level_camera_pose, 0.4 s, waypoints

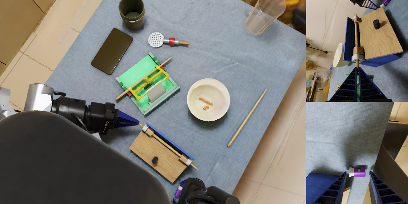R 81 886 -137, -15 99 7, -42 0 -91, 51. L -52 820 75, 93 32 -15, -35 82 -45, 6. Camera 904, 0 99 17, 100 0 0
R520722216485599507458500409051 L487705269593532485465582455006

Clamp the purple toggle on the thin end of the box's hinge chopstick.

R520723216485599507458500409009 L487705269593532485465582455000
